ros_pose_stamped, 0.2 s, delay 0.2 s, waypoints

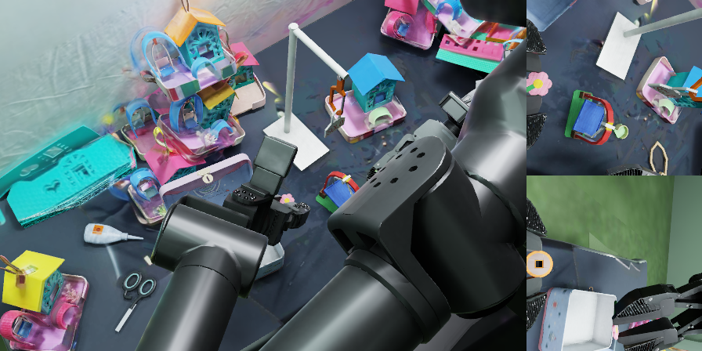R 143 25 174, 11 89 -44, 99 -12 0, 23. L 250 150 192, 17 -60 -78, -95 -30 3, 21. Camera -22 469 1084, 33 -33 -89, -70 -71 0
right_pose: {position: {x: 0.1433, y: 0.0246, z: 0.1742}, orientation: {x: -0.634, y: -0.563, z: -0.397, w: 0.350}}
right_gripper: {position: 0.0233}
left_pose: {position: {x: 0.2502, y: 0.1499, z: 0.1915}, orientation: {x: 0.766, y: -0.553, z: 0.257, w: 0.206}}
left_gripper: {position: 0.0215}

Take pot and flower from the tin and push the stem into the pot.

right_pose: {position: {x: 0.1435, y: 0.0245, z: 0.1741}, orientation: {x: -0.635, y: -0.561, z: -0.396, w: 0.353}}
right_gripper: {position: 0.0122}
left_pose: {position: {x: 0.2178, y: 0.1116, z: 0.2146}, orientation: {x: 0.684, y: -0.609, z: 0.294, w: 0.275}}
left_gripper: {position: 0.0161}
